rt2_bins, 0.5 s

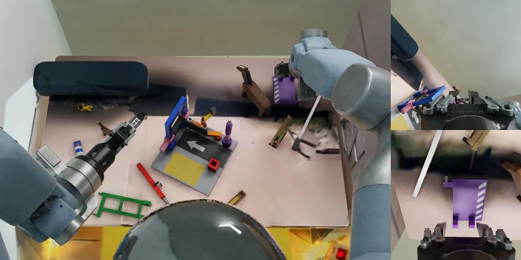R 709 -338 33, 42 -6 -91, 14 99 0, 57. L 495 70 279, 75 -55 -37, 4 -52 85, 23. Camera 5 8 1215, 43 -5 -90, -11 -99 0

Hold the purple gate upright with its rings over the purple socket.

0 131 128 121 128 128 128 113 128 128 128 128 128 128 200
